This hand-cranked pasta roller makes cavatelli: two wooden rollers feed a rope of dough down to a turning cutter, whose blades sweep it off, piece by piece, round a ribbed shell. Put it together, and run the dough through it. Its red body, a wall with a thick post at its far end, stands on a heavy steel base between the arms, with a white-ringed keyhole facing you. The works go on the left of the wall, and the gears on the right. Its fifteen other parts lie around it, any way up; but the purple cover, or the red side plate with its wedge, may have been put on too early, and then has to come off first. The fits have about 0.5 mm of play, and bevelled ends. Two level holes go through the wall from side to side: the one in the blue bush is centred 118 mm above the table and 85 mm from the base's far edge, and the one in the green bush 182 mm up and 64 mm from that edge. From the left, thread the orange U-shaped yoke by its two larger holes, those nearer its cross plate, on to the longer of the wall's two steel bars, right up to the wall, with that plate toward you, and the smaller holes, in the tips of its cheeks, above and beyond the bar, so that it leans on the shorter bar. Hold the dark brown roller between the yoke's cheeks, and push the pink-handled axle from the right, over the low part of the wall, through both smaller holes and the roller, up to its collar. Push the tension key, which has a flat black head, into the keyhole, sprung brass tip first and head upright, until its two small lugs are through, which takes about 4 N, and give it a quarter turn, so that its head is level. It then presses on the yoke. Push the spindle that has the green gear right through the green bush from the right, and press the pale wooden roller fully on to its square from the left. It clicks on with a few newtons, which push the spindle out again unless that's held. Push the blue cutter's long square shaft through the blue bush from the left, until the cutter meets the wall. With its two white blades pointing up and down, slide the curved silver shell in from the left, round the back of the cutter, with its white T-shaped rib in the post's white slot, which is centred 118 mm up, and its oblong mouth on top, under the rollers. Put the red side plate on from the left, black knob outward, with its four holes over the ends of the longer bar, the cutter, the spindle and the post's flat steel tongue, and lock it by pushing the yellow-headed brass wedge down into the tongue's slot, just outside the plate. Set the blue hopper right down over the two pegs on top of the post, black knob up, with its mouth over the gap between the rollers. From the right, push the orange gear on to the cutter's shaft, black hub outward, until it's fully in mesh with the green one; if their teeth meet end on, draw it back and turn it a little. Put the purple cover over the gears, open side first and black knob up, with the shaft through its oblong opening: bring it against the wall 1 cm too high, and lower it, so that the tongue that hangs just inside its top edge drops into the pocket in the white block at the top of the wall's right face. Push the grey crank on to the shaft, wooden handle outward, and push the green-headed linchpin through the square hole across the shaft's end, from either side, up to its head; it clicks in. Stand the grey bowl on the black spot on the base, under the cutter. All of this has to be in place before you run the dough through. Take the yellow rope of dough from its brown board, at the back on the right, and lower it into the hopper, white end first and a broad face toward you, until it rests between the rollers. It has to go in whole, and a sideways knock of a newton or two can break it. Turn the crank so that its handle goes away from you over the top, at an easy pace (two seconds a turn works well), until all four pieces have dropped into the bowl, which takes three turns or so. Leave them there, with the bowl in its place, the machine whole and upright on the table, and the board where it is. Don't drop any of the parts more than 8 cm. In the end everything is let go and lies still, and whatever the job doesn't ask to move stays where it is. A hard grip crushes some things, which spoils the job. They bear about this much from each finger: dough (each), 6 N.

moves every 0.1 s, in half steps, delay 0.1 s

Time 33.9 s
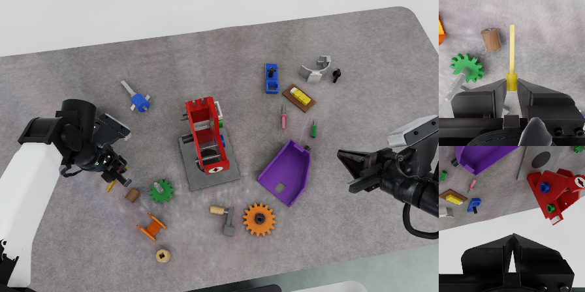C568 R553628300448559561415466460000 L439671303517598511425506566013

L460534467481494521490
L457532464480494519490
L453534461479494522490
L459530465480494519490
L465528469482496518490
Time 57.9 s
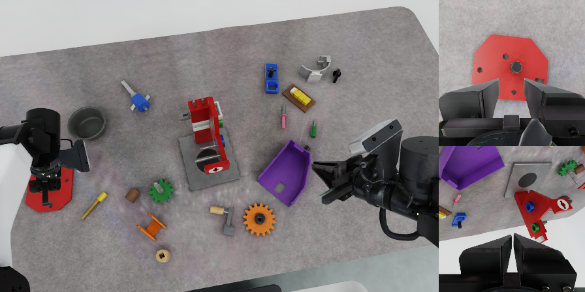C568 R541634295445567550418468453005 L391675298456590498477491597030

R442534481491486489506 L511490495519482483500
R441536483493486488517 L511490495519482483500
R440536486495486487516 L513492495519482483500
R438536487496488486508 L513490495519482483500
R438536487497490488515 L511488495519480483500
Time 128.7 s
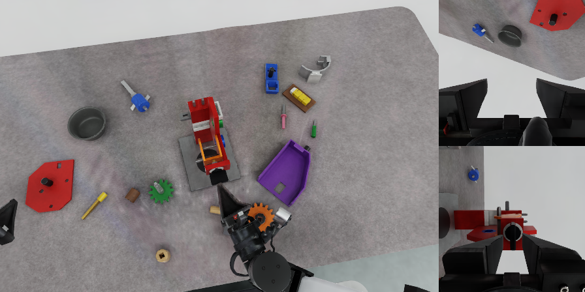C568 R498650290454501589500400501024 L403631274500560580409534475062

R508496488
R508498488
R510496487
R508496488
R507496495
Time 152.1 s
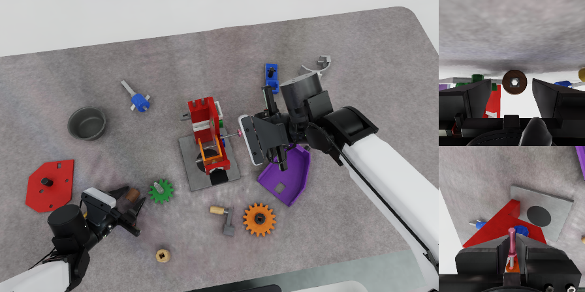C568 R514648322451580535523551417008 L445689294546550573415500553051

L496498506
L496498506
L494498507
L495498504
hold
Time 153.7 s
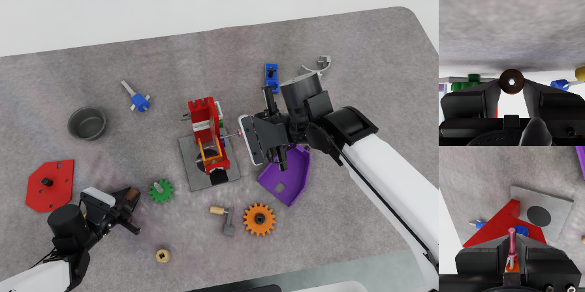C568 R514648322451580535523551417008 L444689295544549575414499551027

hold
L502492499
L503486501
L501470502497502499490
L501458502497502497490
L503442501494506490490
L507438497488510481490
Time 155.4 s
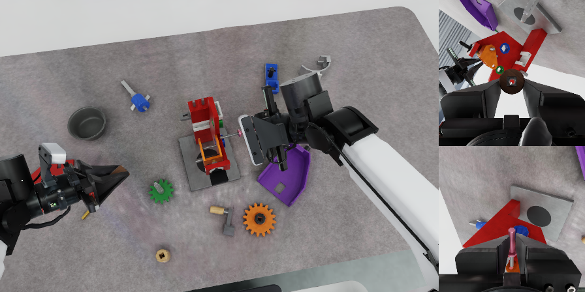C568 R514648322451580535523551417008 L451641294579539547439551560027

L521434478484512476490
L518454482489508483490
L511476489492504490490
L507486495498504494490
L503490497
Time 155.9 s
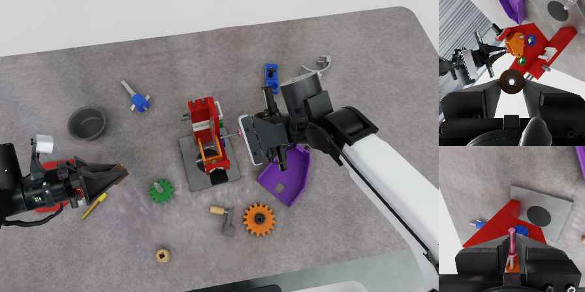C568 R514648322451580535523551417008 L454630291586533539449564557027

L501492497
L502490499
L502490499
L502494499
hold
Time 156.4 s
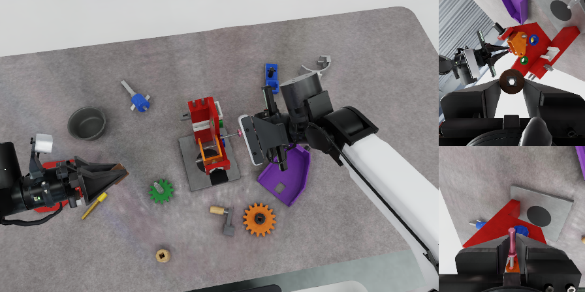C568 R514648322451580535523551417008 L454630291587532538451565558027

hold
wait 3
L509498511501504502490
L518498523502508504490
L536502535500514506490
L550504542499518509490
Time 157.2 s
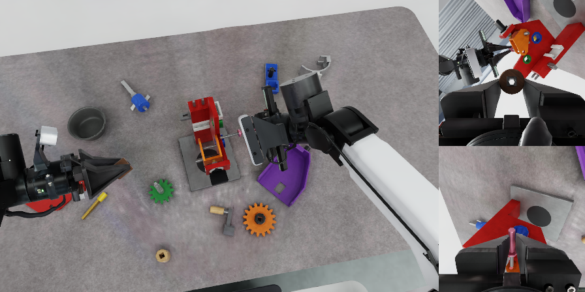C568 R514648322451580535523551417008 L458628295589532534454564562027

L546508537500518511490
L547512535502518510490
L554514536505518511490
L562514535505520511490
L564514534505520511490
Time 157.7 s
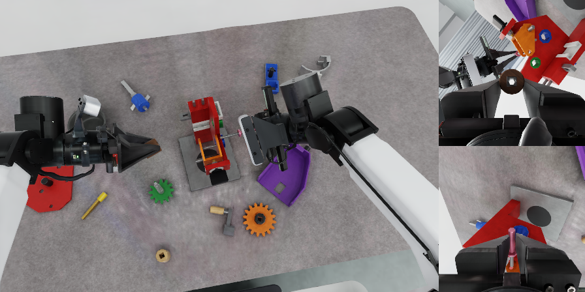C568 R514648322451580535523551417008 L470629303591536520461559570027

L564518530505520511490
L566520529506520510490
L537516517503512507490
L531518513502510506490
L535518516502510506490
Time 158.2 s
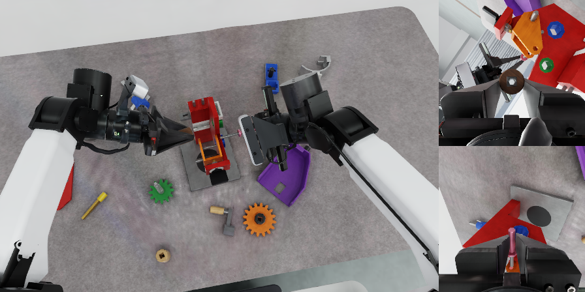C568 R514648322451580535523551417008 L484631309592539508470554579027

L540522514503510507490
L536520509500510506490
L522514506502506506490
L509520507
L509522507500502504490
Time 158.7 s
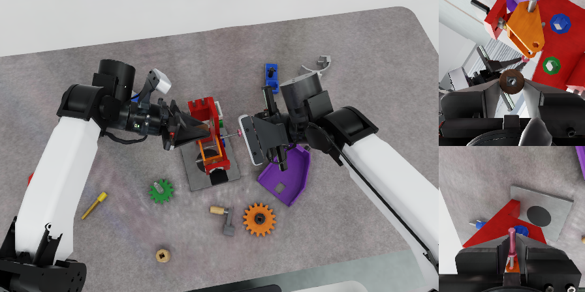C568 R514648322451580535523551417008 L492633312591541502475551583027

L511524506
L510524504500502504490
L509522505
L505524507
L502526506
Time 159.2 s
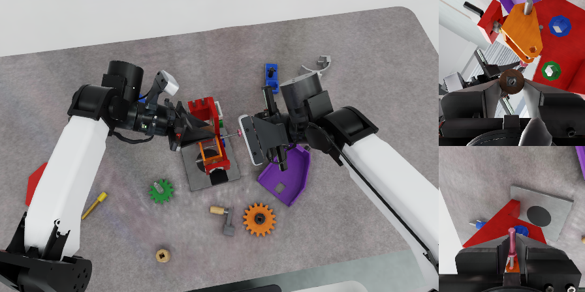C568 R514648322451580535523551417008 L494636312591542501477550584027

L500522504
L499514503
L499508503
L499510503
L499510503
L499508503
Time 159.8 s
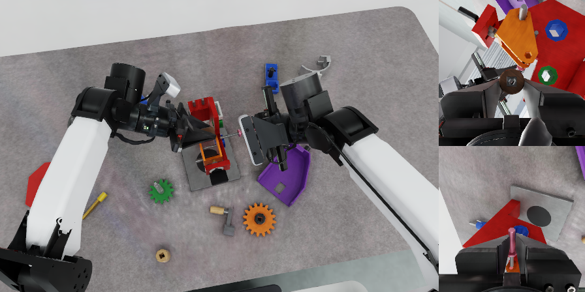C568 R514648322451580535523551417008 L494638313591542501476550583027

L501506502
L500506500
L500504500
hold
hold
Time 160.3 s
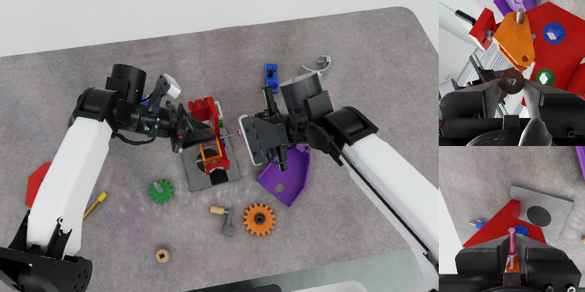C568 R514648322451580535523551417008 L494639313590543501476550583027

hold
L501504502
L503508501
L503514501
L502516499
L500512500
L498510501
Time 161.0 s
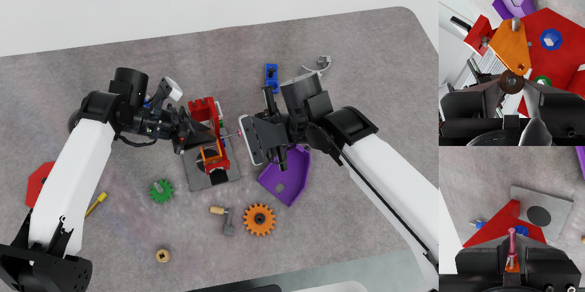C568 R514648322451580535523551417008 L494642313590543501475550583027

L500508500
L500506500
hold
hold
hold
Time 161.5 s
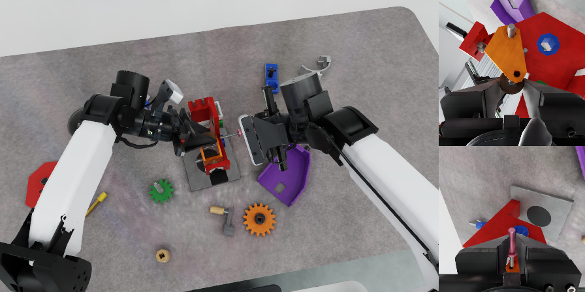C568 R514648322451580535523551417008 L495644313590543501475550583027

hold
L500504500
L500512500
L499510503
L499510503
L501510502
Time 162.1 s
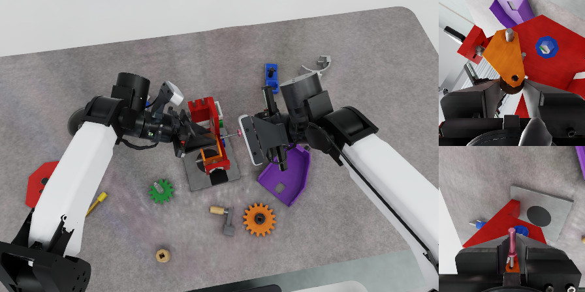C568 R514648322451580535523551417008 L495645313590543501475550583027

L500510500
L498504501
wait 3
L501498502
L503498501
L505498502
L507498501
L507500501
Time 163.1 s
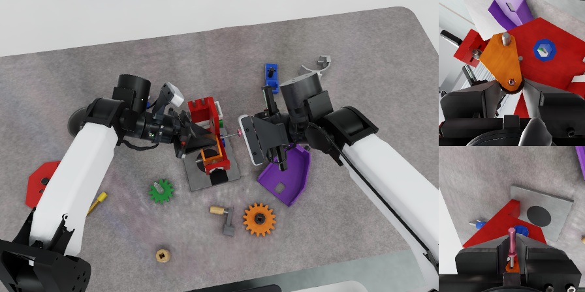C568 R514648322451580535523551417008 L495646313590543501475550583027

L505500502
L505500502
L506500500
L506500500
hold
hold
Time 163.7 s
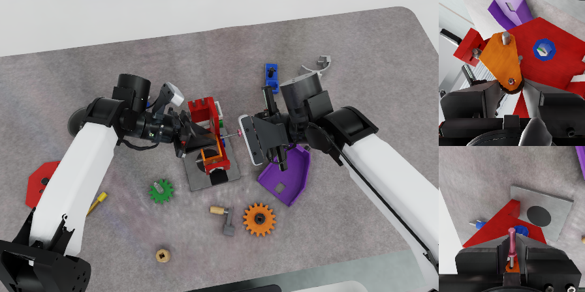C568 R514648322451580535523551417008 L495646313590543501475550583027

R496500500
R490500498
R488500496
R488500498
R491498499498500501493
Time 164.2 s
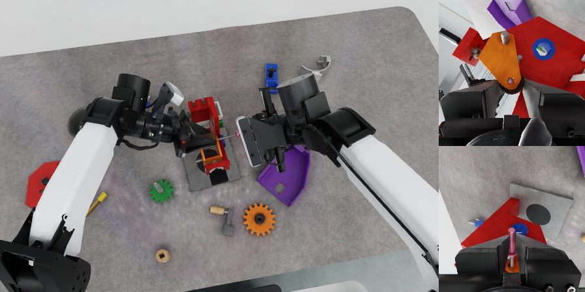C568 R512648321451580535523551417008 L494646313590543502475550583027

R489498500
R486500497499498503493
R484500494
R487500495
R492500497
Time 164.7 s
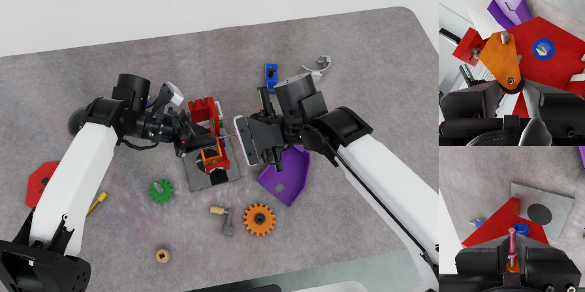C568 R512648321452580536522551417008 L494646313590543502475550583027

R492500497
R492500497
R492500497
R492500497
R492500497
R494500496
R494500496
R495500498
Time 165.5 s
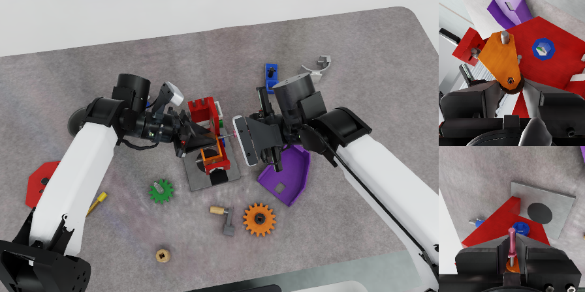C568 R511648321451580535523551417008 L494646313590543502475550583027

R497500497
R497500497
R497500497
R497500497
R497500497
R497500497
R497500497
R497500497
